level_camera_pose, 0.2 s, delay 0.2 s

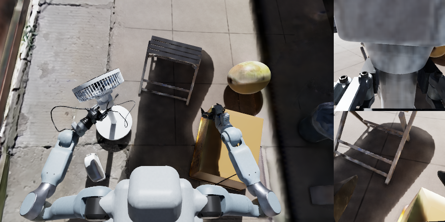R 328 1361 541, -23 57 79, 96 -1 29, 101. L -247 1281 517, 68 1 73, 73 7 -68, 37. Camera 1749, 5 94 35, 100 -5 0
R582840385477557579596499529101 L438820379568501573573507432037

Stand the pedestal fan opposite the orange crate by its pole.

L417821380567502574574506433000
